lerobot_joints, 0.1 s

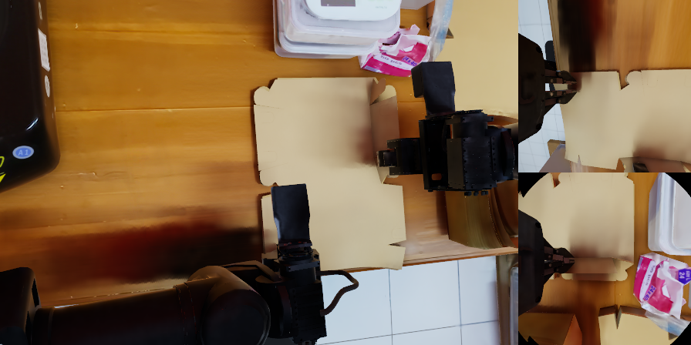R joints -27 -39 49 -92 -124 56 -79, 342 -184 47, 0 -2 -100, 7 -100 2, 0. L joints -25 35 -83 -117 117 5 73, 177 -10 31, 2 -21 -98, 7 -98 21, 13. Camera 307 199 700, 2 -24 -97, 0 -97 24
{"right_j1.pos": -26.8, "right_j2.pos": -38.7, "right_j3.pos": 48.6, "right_j4.pos": -91.8, "right_j5.pos": -124.1, "right_j6.pos": 56.3, "right_j7.pos": -79.1, "right_grip.pos": 0, "left_j1.pos": -24.8, "left_j2.pos": 35.3, "left_j3.pos": -83.4, "left_j4.pos": -116.8, "left_j5.pos": 116.9, "left_j6.pos": 4.7, "left_j7.pos": 72.6, "left_grip.pos": 12}

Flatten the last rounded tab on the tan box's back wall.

{"right_j1.pos": -28.3, "right_j2.pos": -40.0, "right_j3.pos": 51.3, "right_j4.pos": -90.0, "right_j5.pos": -121.5, "right_j6.pos": 56.1, "right_j7.pos": -74.9, "right_grip.pos": 0, "left_j1.pos": -24.9, "left_j2.pos": 35.3, "left_j3.pos": -83.4, "left_j4.pos": -116.8, "left_j5.pos": 117.0, "left_j6.pos": 4.6, "left_j7.pos": 72.5, "left_grip.pos": 11}
